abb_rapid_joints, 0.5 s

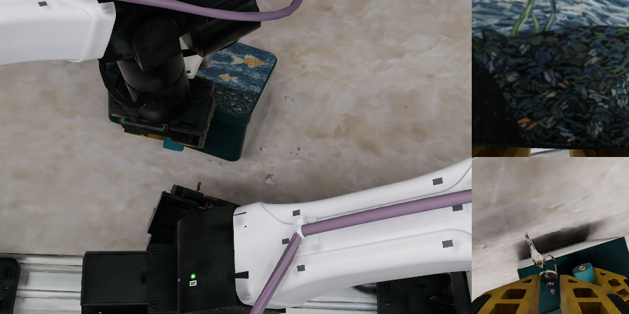R joints 95 95 57 -45 41 -71, 89 -1 89, 65 14 -75, 18 93 33, 12. L joints -58 100 74 -62 3 -45, 167 31 88, -3 -5 -100, -19 -98 5, 23. Camera -104 -49 709, 37 1 -93, 4 -100 0
T_ROB_R: MoveAbsJ [94.7,94.6,57.0,-45.5,40.7,-70.6], vmax, fine, tool0;
T_ROB_R: g_MoveTo 12.1;
T_ROB_L: MoveAbsJ [-57.6,100.4,74.2,-62.1,3.2,-45.4], vmax, fine, tool0;
T_ROB_L: g_MoveTo 22.7;

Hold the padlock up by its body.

T_ROB_R: MoveAbsJ [91.0,115.1,81.1,-67.1,38.2,-66.0], vmax, fine, tool0;
T_ROB_R: g_MoveTo 0.0;
T_ROB_L: MoveAbsJ [-55.9,104.3,79.3,-70.2,9.8,-41.8], vmax, fine, tool0;
T_ROB_L: g_MoveTo 0.0;
